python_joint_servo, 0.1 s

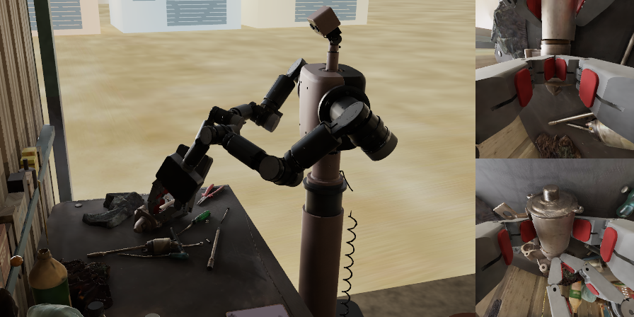R joints -49 116 -148 53 8 -65 11, 591 0 24, 45 31 -84, -75 65 -16, 36. L joints -135 -104 141 -64 -17 68 71, 628 68 57, 46 -36 -81, -65 48 -58, 10. Torso joints 79. Base. Camera 467 1687 856, -8 -94 -34, -100 8 0
right.servo_j([-0.848, 2.022, -2.586, 0.917, 0.132, -1.141, 0.185])
right.gripper.move(0.036)
left.servo_j([-2.349, -1.819, 2.464, -1.108, -0.293, 1.183, 1.231])
left.gripper.move(0.010)
torso.move(0.079)
base.move(0.000, 0.000, 0.000)

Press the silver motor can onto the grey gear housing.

right.gripper.move(0.002)
left.servo_j([-2.356, -1.821, 2.467, -1.098, -0.298, 1.185, 1.229])
left.gripper.move(0.011)
